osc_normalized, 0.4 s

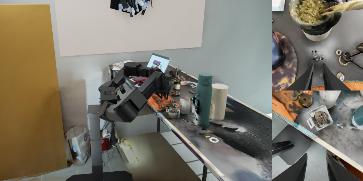R 451 -277 164, 30 30 -90, 70 -71 0, 36. L 622 293 37, 56 7 -82, 11 -99 -1, 18. Base. Camera 78 -1732 756, 13 93 -34, 99 -13 0

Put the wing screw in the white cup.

[0.000, 0.000, 0.000, 0.000, 0.000, 0.000, 0.28, 0.006, 0.021, 0.006, 0.001, -0.017, 0.005, 0.65, 0.000, 0.000, 0.000]
